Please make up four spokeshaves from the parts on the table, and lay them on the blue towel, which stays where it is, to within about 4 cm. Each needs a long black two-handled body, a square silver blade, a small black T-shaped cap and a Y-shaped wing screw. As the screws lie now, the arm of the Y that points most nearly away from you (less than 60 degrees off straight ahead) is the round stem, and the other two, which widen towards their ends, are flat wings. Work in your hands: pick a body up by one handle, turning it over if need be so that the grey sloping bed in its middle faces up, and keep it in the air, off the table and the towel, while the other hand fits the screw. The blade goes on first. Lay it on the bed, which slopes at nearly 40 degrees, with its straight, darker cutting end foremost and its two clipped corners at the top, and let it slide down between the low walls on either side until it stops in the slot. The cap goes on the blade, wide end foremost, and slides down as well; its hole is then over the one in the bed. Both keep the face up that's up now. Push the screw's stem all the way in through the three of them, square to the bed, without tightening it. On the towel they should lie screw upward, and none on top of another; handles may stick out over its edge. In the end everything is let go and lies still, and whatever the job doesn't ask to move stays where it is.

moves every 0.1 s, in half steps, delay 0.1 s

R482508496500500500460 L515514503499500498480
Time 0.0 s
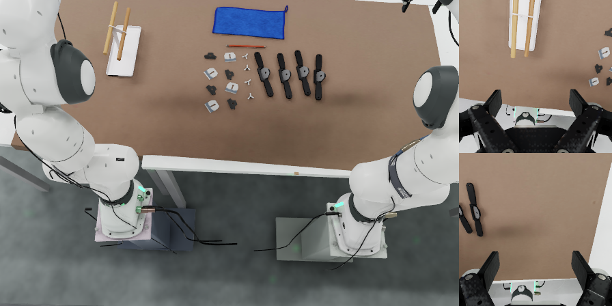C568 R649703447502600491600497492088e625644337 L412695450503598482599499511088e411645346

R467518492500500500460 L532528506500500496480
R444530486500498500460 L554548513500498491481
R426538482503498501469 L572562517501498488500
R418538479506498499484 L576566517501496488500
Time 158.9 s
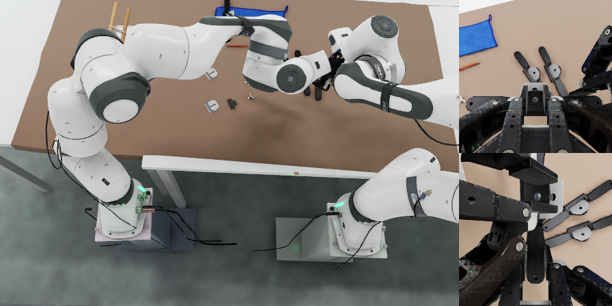C568 R581746413481596518543491590024e644647300 L569739422529573562590502456023e443653353

hold
L499504503
L501506506
L502510508
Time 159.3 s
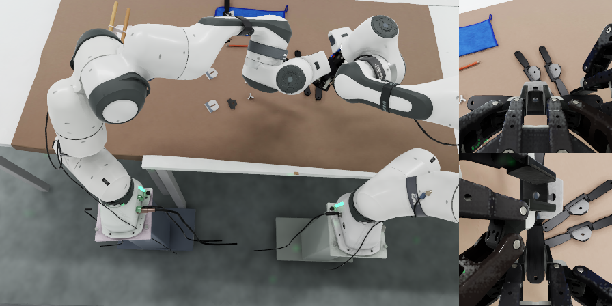C568 R581746413481596518543491590024e644647300 L568739422528573562590502457023e443653353

L505510509499500498490
L506512508
L511514508
L512514505
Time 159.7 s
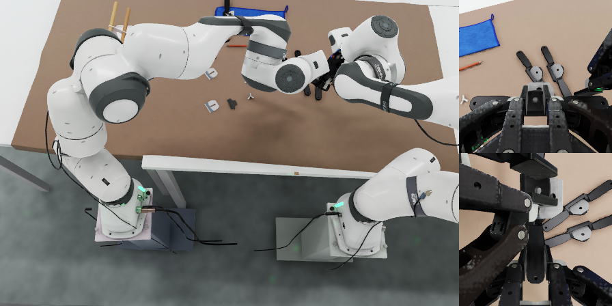C568 R581746413481596518543491590024e644647300 L567740423528573562590502457023e443653353

L513512504
L515512503
L515512503
L514512502
L514512502
L514512502
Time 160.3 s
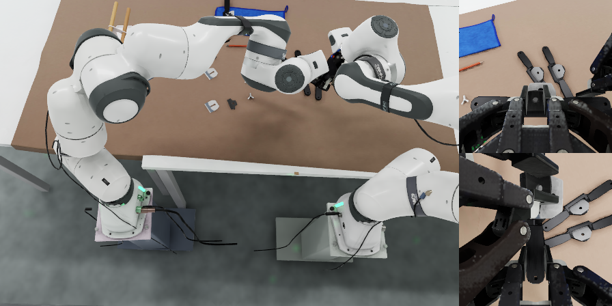C568 R581746413481596518543491590024e644647300 L567740423528573563590502457023e443653353

L514510502
L513508503
L511502503
L509498504
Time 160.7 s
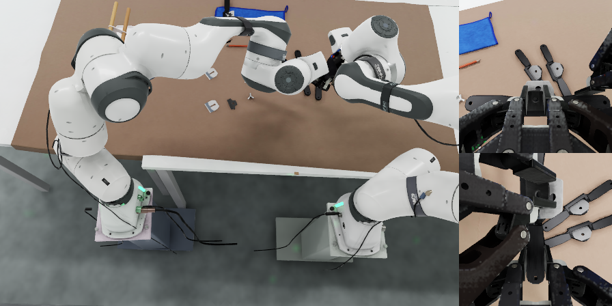C568 R581746413481596518543491590024e644647300 L568742423529573562590501457023e443654354

L506496504
L504498503
hold
hold
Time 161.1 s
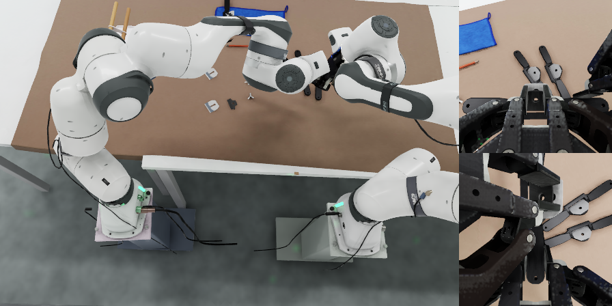C568 R581746413481596518543491590024e644647300 L569741424529573562590501457023e444654355

hold
hold
L497498499499500498514
L497498499499500498511
L497498499500500500511
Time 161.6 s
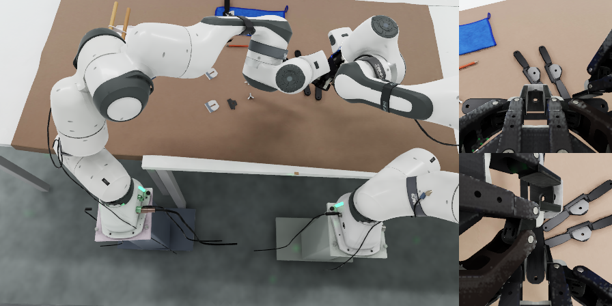C568 R581746413481596518543491590024e644647300 L569741424529573562590501457026e444654355

L497500499500498500505
L497500499
hold
hold
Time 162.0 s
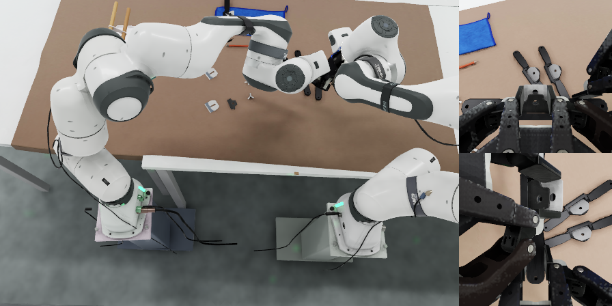C568 R581746413481596518543491590024e644647300 L569741424529573562590500457034e444654355

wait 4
L486484489
L475470481
L439450477490498498482
L402436476482498496482
L382438493475498495483
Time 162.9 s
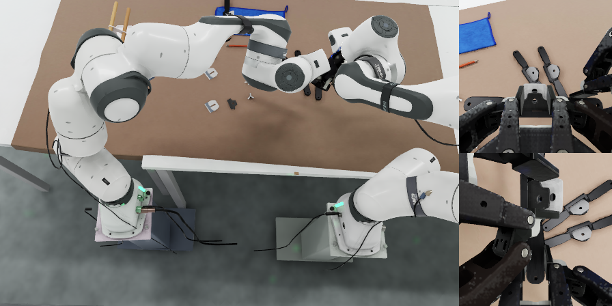C568 R581746413481596518543491590024e644647300 L568739422530574560591498458026e442653353

L373448511471498492500
L379462519470498490500
L394480530469500489500
L406492539469500487500
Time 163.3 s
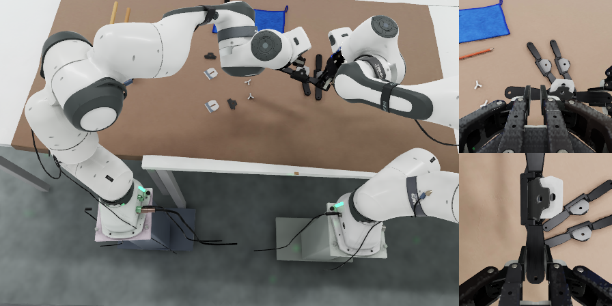C568 R581746413481596518543491590024e644647300 L552731425531582549591488461016e431647345

L418496542469500487500
L425506547468498485500
L430514547467498483500
L438516541470498486500
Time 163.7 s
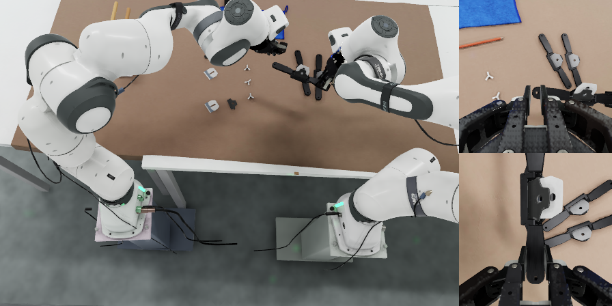C568 R581746413481596518543491590024e644647300 L539733434536588532591474467016e427646343

L440530540469498487500
L447540536466498486500
L458544533469500487500
L465556536468500485500
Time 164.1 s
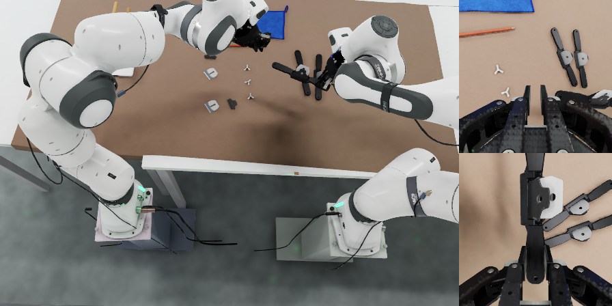C568 R581746413481596518543491590024e644647300 L530737439540590520590466474016e426646345

L470564538465500484500
L479560538467500483500
L482562543467500483500
L482564545466498482500
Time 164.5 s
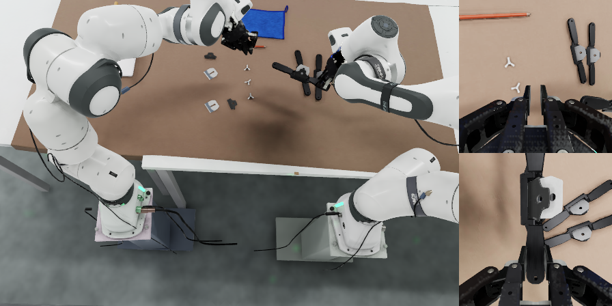C568 R581746413481596518543491590024e644647300 L522748444544590504589457483016e427648353

L482564545466498482500
L484562544470500481500
L490554541475500481500
L497542538480500483500
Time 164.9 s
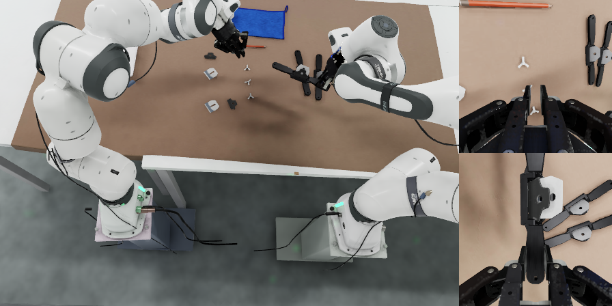C568 R581746413481596518543491590024e644647300 L517758448547588492587452492016e428652362

L500532531483500484500
L505522527488500486500
L508510521491500487500
L509506518494500488500
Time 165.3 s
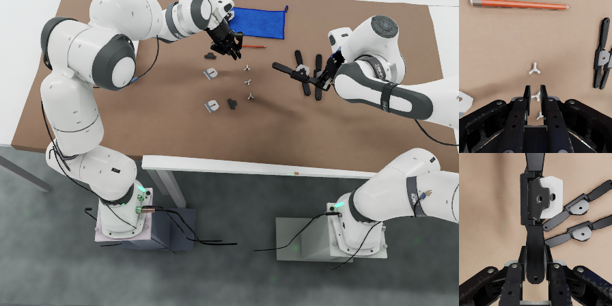C568 R581746413481596518543491590024e644647300 L514765452550585485586449497016e429655369

L509504518495502487500
L507506519495502487500
L506508520495500487500
L506508520494500488500
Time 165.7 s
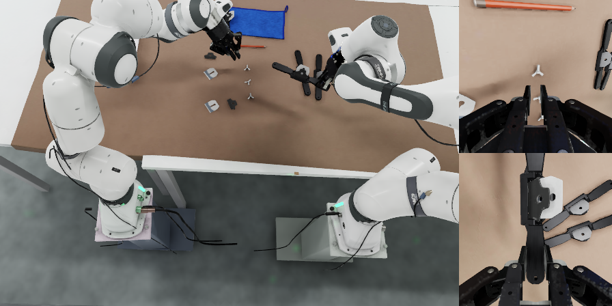C568 R581746413481596518543491590024e644647300 L513767453551584482586448499016e429657371

L506508517495500487500
L510502515496502488500
L512498514499502489500
L514494513501502488500
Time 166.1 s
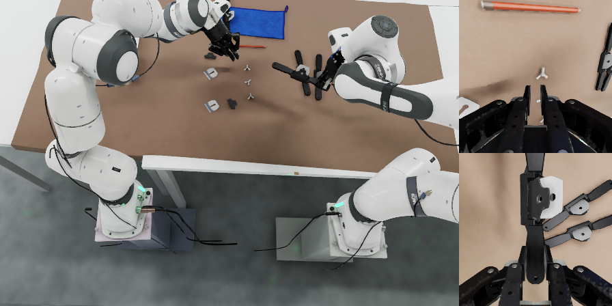C568 R581746413481596518543491590024e644647300 L512769454551583480585448501016e429658373

L513492512501502488500
L512492510501500488500
L512492510499500489500
L509494509500500491500
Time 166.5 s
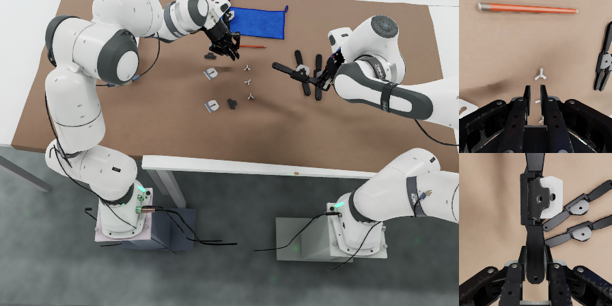C568 R581746413481596518543491590024e644647300 L513768454553583480584446500016e429658374

L506498508
L505500504
hold
hold
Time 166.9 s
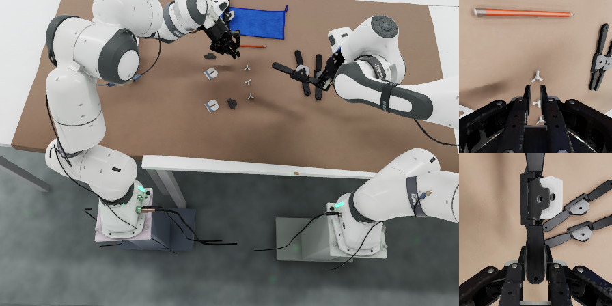C568 R581746413481596518543491590024e644647300 L514768456556581480582443500016e429659374

hold
hold
R501498502494496501490 L510498493505500515500
R501498506487492502490 L520498486511500530500
R501496511481488503490 L525498483516500544500
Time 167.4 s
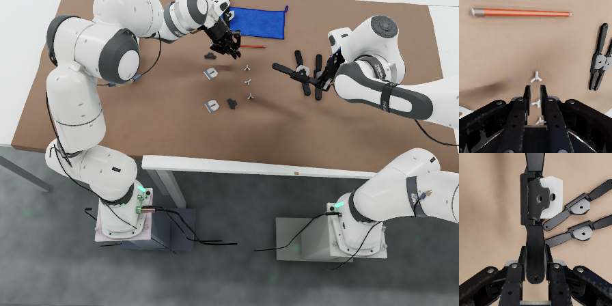C568 R582747413481597517543492590024e644647300 L514768455554582480583445500016e430659374

R500492518478484505490 L528496484520498553500
R499492525477484503490 L524494485523498553500
R498498530477484503490 L520492490526496554500
R496502536476484501490 L514496493527496553500
